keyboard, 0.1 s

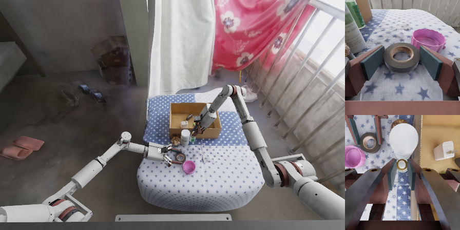R 116 741 524, -35 94 -1, 0 1 100, 19. L 38 832 423, 91 42 1, 1 -1 -100, 60. Base. Camera 848, 0 75 66, 100 0 0

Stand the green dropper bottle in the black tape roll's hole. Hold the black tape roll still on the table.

R> r1 x5 L> x6
